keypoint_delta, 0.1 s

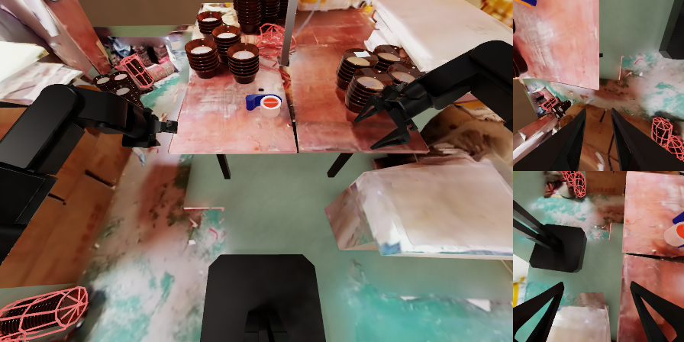R 311 370 340, -60 79 -9, -14 0 99, 99. L -302 403 350, 1 91 41, 0 41 -91, 38. Base. Camera 599, 0 87 50, 100 0 0

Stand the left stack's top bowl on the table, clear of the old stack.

R500500500 L500500500500502496500498504 B510500500
